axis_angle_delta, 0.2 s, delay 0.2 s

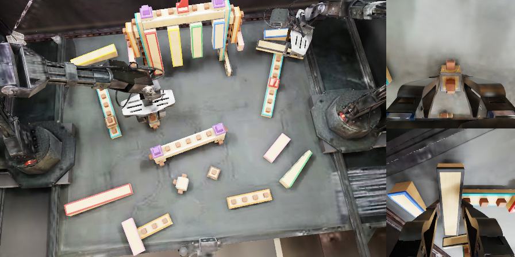R 266 -333 44, 10 25 -96, -93 36 -1, 31. L 75 126 24, -2 1 -100, 17 -99 -1, 31. Camera -273 25 910, 32 -2 -95, -11 -99 -1

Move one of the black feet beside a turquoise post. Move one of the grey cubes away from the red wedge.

right position: 0.0 0.0 -0.4; rotation: -0.46 0.74 0.49 0.1; gripper: 0.0
left position: 0.3 -0.3 -0.2; rotation: -0.92 -0.28 0.28 0.4; gripper: 0.0
